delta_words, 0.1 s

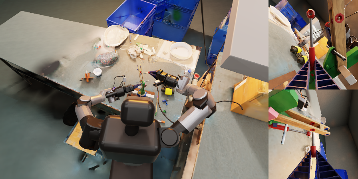R 142 970 701, -82 26 52, -8 -94 34, 13. L 71 1071 651, 92 -15 37, 11 -80 -59, 13. Camera 1221, 1 87 49, 100 -1 0

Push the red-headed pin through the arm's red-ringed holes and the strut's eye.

R right 0 tipaway 0 close 13 L right 1 up 3 near 3 tipaway 8 tipleft 1 close 13
